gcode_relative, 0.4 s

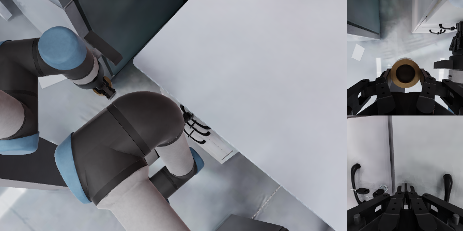R 302 -49 492, 86 -41 -29, 27 -10 96, 1. L 263 180 678, 7 -3 -100, -34 -94 0, 48. Camera 60 -102 1585, 21 8 -97, 36 -93 0

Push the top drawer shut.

T1 G91 G1 X2.5 Y-1.0 Z0.0 A0.0 B0.0 C0.0 S0.0
T2 G91 G1 X0.0 Y0.0 Z0.0 A0.0 B0.0 C0.0 S8.3
